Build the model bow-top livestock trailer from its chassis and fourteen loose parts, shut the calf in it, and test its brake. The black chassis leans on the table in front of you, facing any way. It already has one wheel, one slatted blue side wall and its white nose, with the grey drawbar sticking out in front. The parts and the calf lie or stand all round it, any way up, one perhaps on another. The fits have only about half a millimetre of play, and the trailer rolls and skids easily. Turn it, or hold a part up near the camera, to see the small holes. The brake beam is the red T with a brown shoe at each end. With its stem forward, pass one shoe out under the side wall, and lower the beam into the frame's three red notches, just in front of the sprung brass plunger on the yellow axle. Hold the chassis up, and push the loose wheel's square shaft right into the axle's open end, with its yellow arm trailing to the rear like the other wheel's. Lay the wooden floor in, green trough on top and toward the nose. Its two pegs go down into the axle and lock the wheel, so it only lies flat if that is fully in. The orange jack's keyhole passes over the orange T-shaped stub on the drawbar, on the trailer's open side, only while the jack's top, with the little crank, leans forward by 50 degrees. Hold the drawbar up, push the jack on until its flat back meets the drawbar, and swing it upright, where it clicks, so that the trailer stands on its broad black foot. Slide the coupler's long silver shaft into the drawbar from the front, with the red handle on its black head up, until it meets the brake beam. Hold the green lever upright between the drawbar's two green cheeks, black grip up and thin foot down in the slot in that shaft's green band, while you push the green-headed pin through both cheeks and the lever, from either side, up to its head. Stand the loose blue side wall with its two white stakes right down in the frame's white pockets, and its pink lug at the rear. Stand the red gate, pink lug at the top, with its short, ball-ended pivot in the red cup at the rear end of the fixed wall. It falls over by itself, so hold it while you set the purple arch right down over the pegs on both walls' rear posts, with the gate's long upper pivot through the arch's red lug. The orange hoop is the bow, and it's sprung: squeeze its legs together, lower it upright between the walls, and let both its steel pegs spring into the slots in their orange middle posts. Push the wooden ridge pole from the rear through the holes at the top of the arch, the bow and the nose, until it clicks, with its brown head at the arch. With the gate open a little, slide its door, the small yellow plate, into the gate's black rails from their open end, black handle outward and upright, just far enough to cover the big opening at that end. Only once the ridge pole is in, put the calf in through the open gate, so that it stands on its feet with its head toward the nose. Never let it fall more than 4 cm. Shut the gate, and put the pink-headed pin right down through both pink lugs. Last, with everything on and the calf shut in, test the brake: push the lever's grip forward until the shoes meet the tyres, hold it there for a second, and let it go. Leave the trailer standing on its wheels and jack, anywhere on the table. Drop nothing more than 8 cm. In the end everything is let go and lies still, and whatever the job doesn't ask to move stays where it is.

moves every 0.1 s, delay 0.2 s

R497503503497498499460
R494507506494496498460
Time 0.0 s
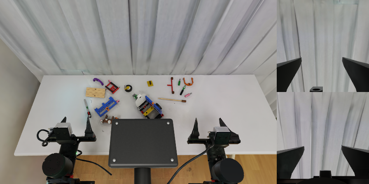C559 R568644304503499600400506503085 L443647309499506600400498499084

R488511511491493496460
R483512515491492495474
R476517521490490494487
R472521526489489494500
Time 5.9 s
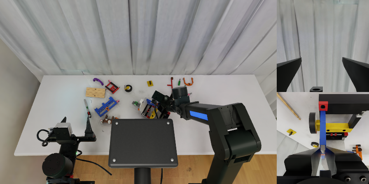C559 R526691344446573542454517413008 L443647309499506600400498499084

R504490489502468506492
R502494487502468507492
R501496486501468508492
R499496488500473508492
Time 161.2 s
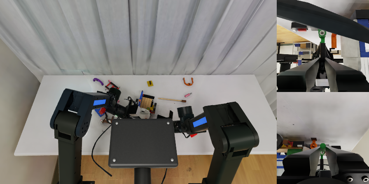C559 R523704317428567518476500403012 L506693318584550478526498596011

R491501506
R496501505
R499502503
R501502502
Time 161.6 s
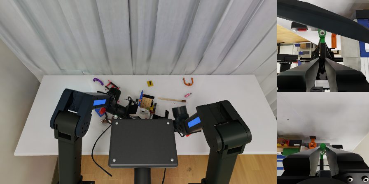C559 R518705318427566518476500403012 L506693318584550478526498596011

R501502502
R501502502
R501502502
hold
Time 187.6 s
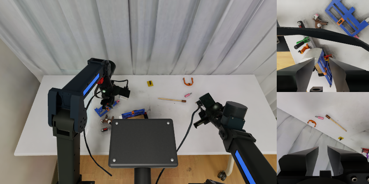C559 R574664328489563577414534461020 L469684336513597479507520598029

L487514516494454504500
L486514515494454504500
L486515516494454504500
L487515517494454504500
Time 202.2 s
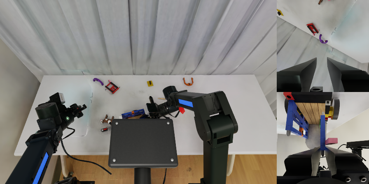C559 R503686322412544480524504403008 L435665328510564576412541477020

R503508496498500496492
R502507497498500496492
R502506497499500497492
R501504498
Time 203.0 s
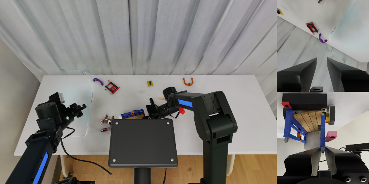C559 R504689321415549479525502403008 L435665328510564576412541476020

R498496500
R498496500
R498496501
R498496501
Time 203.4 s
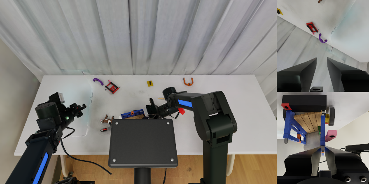C559 R504689321415549479525502403008 L435665328509564576412541476020

R498496501
R498497500
R499497501
R499497501
R498497500501500495493
R498498500503500489492
R498500499504501484492
R500503499504501482492
R502501502502502489492
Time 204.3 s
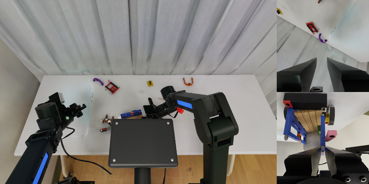C559 R503688320420556480526502403008 L435665328509564576412541476020

R503499505501502496492
R503498505
R502497505
R502497505
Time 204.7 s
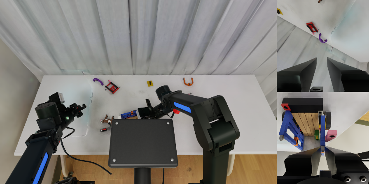C559 R503690319428567481526500403008 L435665328509564576412541476020

R502497505
R501497504
R500498502
hold
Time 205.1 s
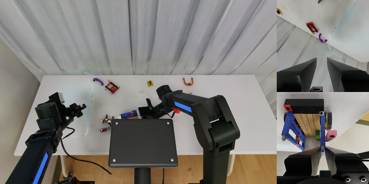C559 R503689320428567482525501403008 L435665328509564576412541476020

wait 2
R498500501
R497501501
R497502500
R496503499
R496504499
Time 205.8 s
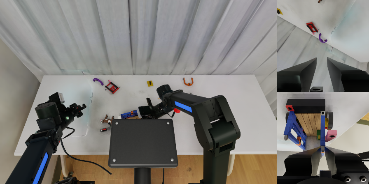C559 R503689321428567483524501403008 L435665328509564576412541476020

R496504499
R497503499
R499502499
R499503499
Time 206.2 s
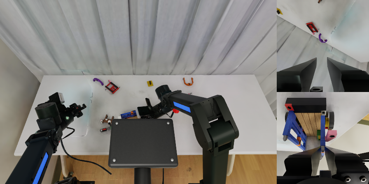C559 R502690321427567483524501403008 L435665328509564576412541476020

R499504499
R499505499
R500505500
R500505499
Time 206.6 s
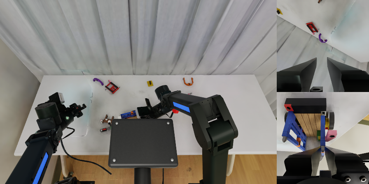C559 R502691321427567483524501403008 L435665328509564576412541476020

R500505499
R500505500
R499505500
R500504500
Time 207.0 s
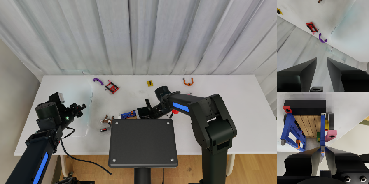C559 R502692321427566482524501403008 L435665328509564576412541476020

R500503500
R500502500
hold
hold
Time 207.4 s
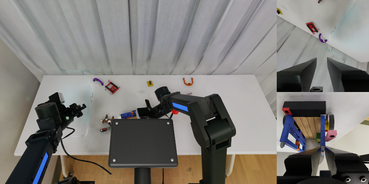C559 R502693320427566482525501403008 L435665328509564576412541476020

hold
R500503500
R500504500501501500492
R500505500
R500505501
R500503501
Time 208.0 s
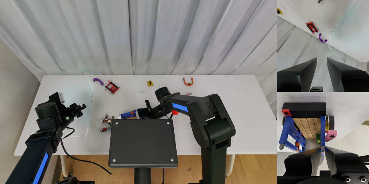C559 R502694320427566483524502403008 L435665328509564576412541476020

hold
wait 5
R500501500501500499515
R500501501501500499515
R500500500500499500511
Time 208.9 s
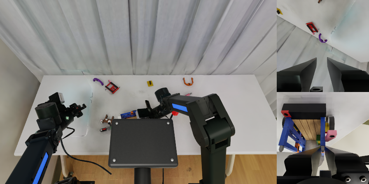C559 R502695320427566483524502403009 L435665328509564576412541476020

R500498498
R500498497
R499498498
R499498498
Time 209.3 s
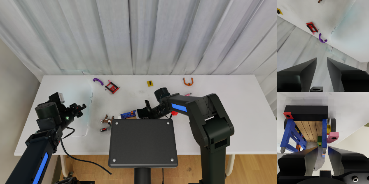C559 R502695321428567484524502403021 L435665328509564576412541476020

hold
hold
R504496501
R509492502
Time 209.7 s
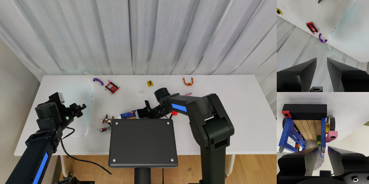C559 R501695321427566483524502403021 L435665328509564576412541476020

R512486503
R513482504
R507476513499499505506
R502472521497499509506
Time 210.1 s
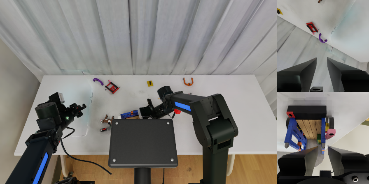C559 R505691322427566483524502403021 L435665328509564576412541476020

R500481527496499511500
R500492529496499511500
R500504523496500509500
R499508517497500508500
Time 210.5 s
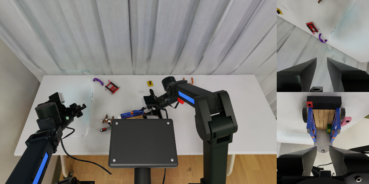C559 R505683332420557481524502403027 L435665328509564576412541476020

R499510510498500506500
R499511506499500505500
R499507503
R499503502
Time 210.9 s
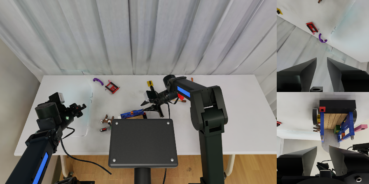C559 R505687338415549480524501403027 L435665328509564576412541476020

hold
hold
hold
R496506500
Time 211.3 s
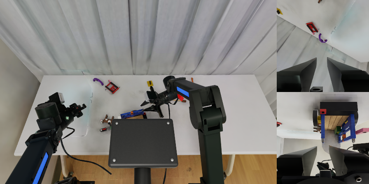C559 R505688338414547480524501403027 L435665328509564576412541476020

R492511499
R493510498
R492509498
R493508499
R493509498
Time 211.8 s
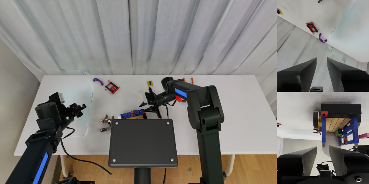C559 R503690338414547480524503403027 L435665328509564576412541476020

R495506498
R495505499
R494505498
R493505497
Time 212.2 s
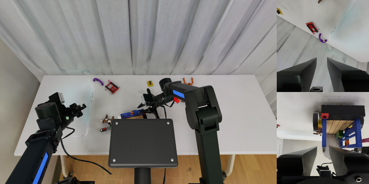C559 R501692338414547480524503403027 L435665328509564576412541476020

R494504498
R495504499
R497504499499500499473
R498503498499500499473
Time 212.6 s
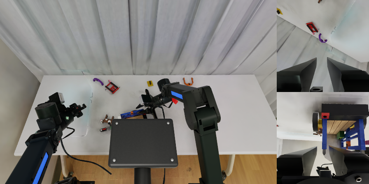C559 R499694338414547480524503403027 L435665328509564576412541476020

R499502499499500499486
R500502500500500499492
R500502500500500499492
R500502500500500499492
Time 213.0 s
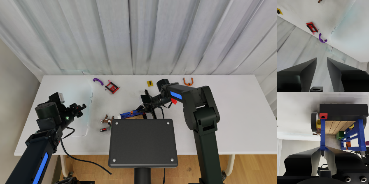C559 R498694337414547479524502403008 L435665328509564576412541476020

R500502500
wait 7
R500495500
R500489500
R502481502500504500492
R504473505501507501492
R512468517500515504492
R519464528501521507492
R525467539502526510492
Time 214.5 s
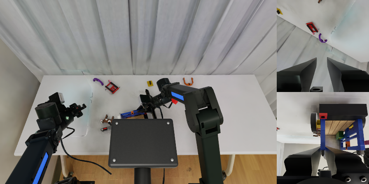C559 R500692337417554484518500402008 L435665328509564576412541476020

R526470544503527511492
R518477537503522513492
R512484529504518512492
R503489518504511511492
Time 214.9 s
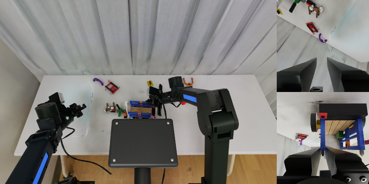C559 R513691350419556515482500402008 L435665328509564576412541476020

R498492512505506509492
R497494509505502507492
R498495507506499505492
R498494506505499503492
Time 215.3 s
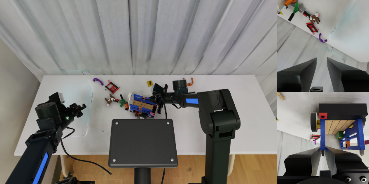C559 R516693355419551528466498406008 L435665328509564576412541476020

R499492505505499502492
R499492504504499501492
R499492504504499501492
R499492504504499501492
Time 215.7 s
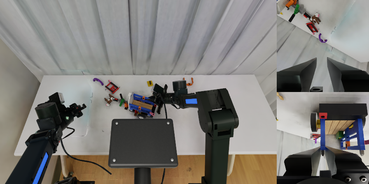C559 R515694355418549529466498406008 L435665328509564576412541476020

R499492504504499501492
R499492504504499501492
R500493504504499501492
R500493503503499501492
R499494502
R499494501
R499495501
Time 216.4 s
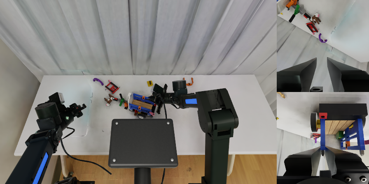C559 R515693356418549529467500406008 L435665328509564576412541476020

R499495501
R499495500
R498496499
R498496499
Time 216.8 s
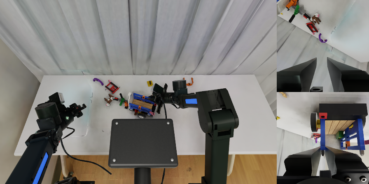C559 R515693356418549530466501406008 L435665328509564576412541476020

R497496498
R497497498
R498497498
R498498498
R498498498
R498498498
R498498498
R498499499
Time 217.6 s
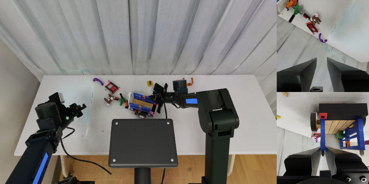C559 R515693356418549530466502406008 L435665328509564576412541476020

hold
hold
hold
R500503499500500503492
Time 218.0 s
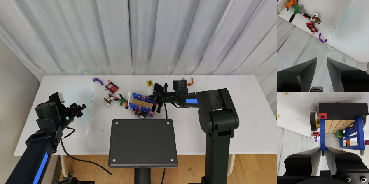C559 R515692356417548530467501406008 L435665328509564576412541476020

R500506499500500505492
R500506499500500504492
R501505499
R501504499
R501504499
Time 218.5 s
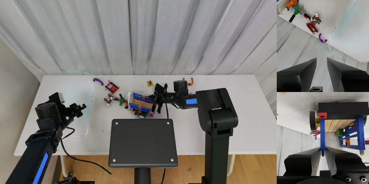C559 R515692356415543530468501405008 L435665328509564576412541476020

R501505499
R501505499
R501505499
R501504499
R501504499
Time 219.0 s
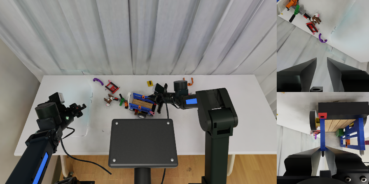C559 R515692357415543529468501405008 L435665328509564576412541476020

R501504499
R501504500
R501503500
R501503500
R501503500
R501503500
R501503500
R501503500
R501503500
R501502500
R501502500
R501503500500501499514 L503503504497498498540
R501502500500501499512 L505507508494496497540
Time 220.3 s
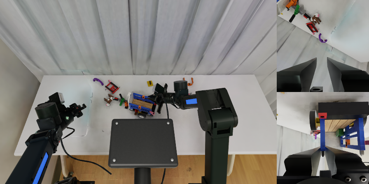C559 R515692357414543530468500405008 L435665328509564576412541476020

R501502500500501499509 L509513514490495496533
R502503502 L511517518488493496513
R508500500 L516523526486492496500
R514497498 L519528533484490497500
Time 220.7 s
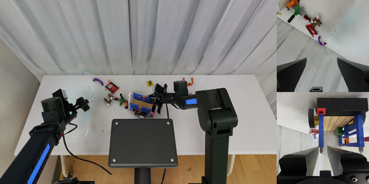C559 R514692356414542529468500405019 L437667333509570571415542470064

R519492495 L523534540483489498500
R521490493500501499500 L525537543483489500500
R521485490501506496500 L526540544483489502500
R521481489502511492500 L525540544484488503500
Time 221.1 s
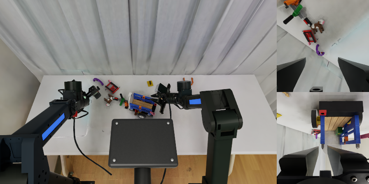C559 R519690355415543531466500406019 L445678349506582557420538454066

R529476487504515489500 L525540542484488505500
R538473486504517487500 L524541541484488506500
R550472481503520487500 L520537532485490507500
R556473476503521486500 L515534524486490508500
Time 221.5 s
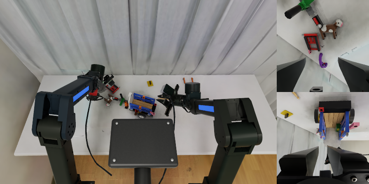C559 R528681349424549543455508411019 L455692370497591542425526439066

R559476472502521486500 L510527516488492509500
R560477471501520486500 L507523509489493509500
R556483473501519486500 L503519503490494509500
R552487474500519487500 L500517500491494509500
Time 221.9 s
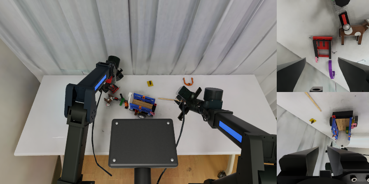C559 R549668340447557563436521427019 L462701383487595530430513430066

R542494478500517488500 L497514495493496507500
R534496483500515490500 L496511490494498505500
R525500488500513492500 L495508492496499503500
R520501492500511493500 L496507494497499502500
